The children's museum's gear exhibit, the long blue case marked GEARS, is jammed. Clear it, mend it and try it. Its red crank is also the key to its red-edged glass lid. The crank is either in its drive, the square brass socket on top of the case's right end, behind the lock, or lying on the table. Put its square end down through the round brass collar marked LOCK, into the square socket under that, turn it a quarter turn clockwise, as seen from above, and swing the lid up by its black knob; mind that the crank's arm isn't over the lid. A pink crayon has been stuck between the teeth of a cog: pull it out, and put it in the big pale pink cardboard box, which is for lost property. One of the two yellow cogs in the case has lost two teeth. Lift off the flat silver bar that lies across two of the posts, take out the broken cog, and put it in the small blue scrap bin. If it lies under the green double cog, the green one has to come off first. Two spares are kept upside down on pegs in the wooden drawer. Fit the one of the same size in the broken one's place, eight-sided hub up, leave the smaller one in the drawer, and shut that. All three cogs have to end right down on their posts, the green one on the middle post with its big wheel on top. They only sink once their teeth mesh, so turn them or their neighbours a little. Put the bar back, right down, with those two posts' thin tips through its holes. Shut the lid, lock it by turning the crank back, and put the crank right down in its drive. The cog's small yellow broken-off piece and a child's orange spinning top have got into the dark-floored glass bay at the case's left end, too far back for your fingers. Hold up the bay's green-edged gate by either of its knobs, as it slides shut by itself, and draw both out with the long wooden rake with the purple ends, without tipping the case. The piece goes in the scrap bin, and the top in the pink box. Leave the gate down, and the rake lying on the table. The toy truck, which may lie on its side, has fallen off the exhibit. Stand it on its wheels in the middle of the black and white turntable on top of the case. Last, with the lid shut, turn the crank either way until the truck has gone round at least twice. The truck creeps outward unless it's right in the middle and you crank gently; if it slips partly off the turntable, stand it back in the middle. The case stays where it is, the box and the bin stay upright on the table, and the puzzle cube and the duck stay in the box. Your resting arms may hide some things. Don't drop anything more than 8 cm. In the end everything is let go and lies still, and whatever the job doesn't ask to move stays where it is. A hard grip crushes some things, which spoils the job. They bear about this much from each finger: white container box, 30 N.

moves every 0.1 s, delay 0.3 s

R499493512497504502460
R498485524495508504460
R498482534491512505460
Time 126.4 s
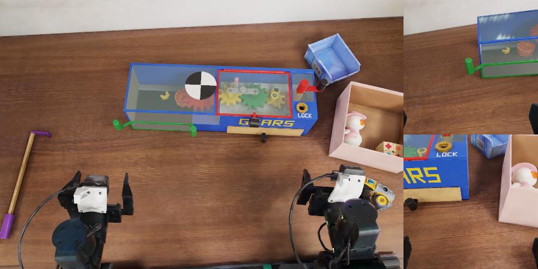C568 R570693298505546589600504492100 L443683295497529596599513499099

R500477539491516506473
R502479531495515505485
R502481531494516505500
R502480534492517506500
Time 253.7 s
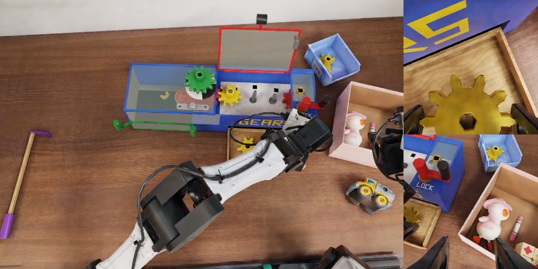C568 R592670314481565574597501524038 L550711322517588543591503458069

L493448514504495485490
L487453510502493479490
L481459506499492474490
R489501502498499506500 L479463502496492472490
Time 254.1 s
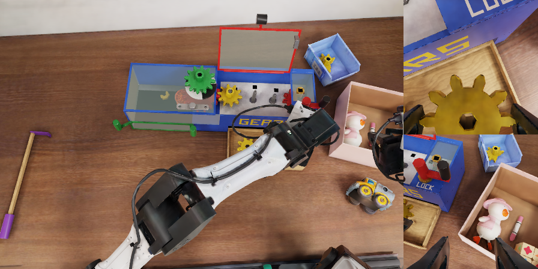C568 R592670314481565574597501524038 L551701322520587545591501458069

R478501503496498512500 L480465498495493470490
R469501504494498519500 L483465496494494469490
R464500506494497522500 L483466495494495470490
R462501507493497525500 L483466495494495470490
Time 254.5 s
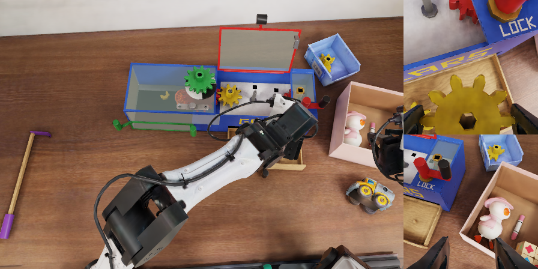C568 R590671313479566572597505523038 L544696324536580548592479466069

R460502506492497527500 L483466494494495469490
R459504504491498528500 L483467493494496469490
R458506502490498528500 L482467493493496469490
R458506502490498528500 L482467493493496469490
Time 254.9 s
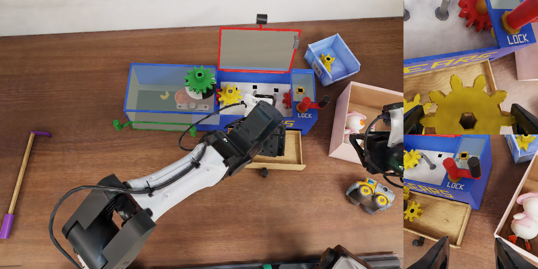C568 R579673314463566565593528524038 L537691323553570548585454474069

R458508503490497528500 L482467493493496469490
R459507503490498528500 L482468492494497470490
R458506501489498529500 L482469491493497470490
R457505499488497530500 L481469491493497470490
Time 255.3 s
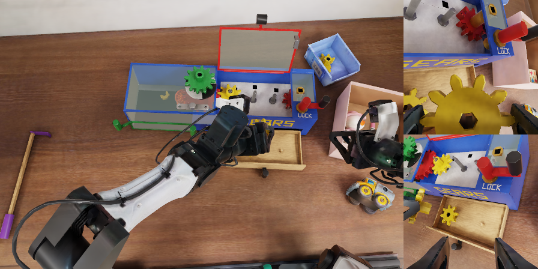C568 R568673315447560559583551523038 L530686322567555550570431482069

R457505498487497530500 L481469491493498470490
R457501496488497529500 L480470491494498471490
R457498494489496529500 L480471491493498471490
R457498493487496529500 L480480492491498472490
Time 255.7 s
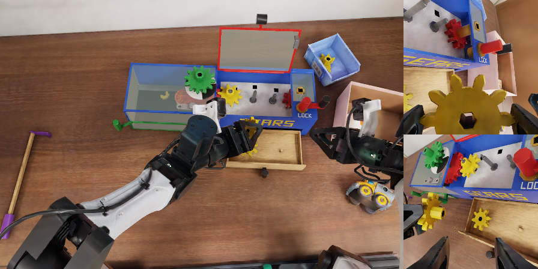C568 R558674316434551555570568522038 L525682321575538553552415488069

R457500492485496530500 L480487493490497473490
R458504491481496531500 L483488490490499474490
R460509490477496531500 L487489488490500475490
R471510489476496524500 L492493490491502483490
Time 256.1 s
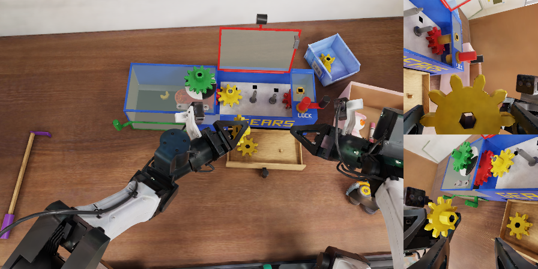C568 R547673318422535552551583522038 L518677320580518557526404493069

R475514491474497522500 L496495494493502490490
R477513496479499519500 L498494497496502494490
R476514496480499518500 L498492499499502496490
R483517495479500513500 L498493499500502497490
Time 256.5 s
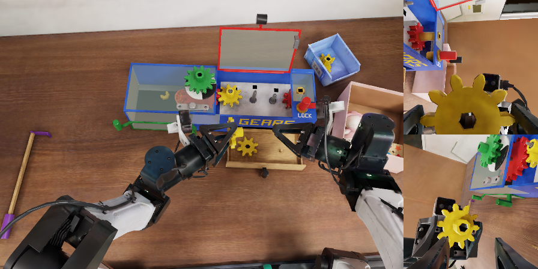C568 R537672318414518547529594517038 L514675317581504559505400500069

R488514498482500511500 L498492499501502497490
R489508500489500509500 L498493499502502498490
R489507501490499509500 L499495498
R489509500489499508500 L500497498
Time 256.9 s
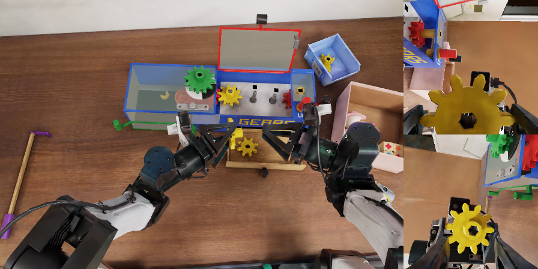C568 R531673317411509544514599508038 L514675317581504558503400503069

R489508500490499508500 L500497499
R488508500491499507500 L499496500
R490509500491499506500 L499497500
R493510499492500504500 L499497500
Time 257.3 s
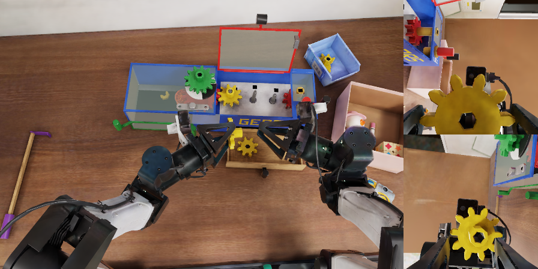C568 R528671318409502542505600506038 L514674316582503557502400502069

R496510498493500503500 L500497500
R496509498494500502500 L500497500
R496509498495500501500 L500497500
R496509498496500500500 L500498500
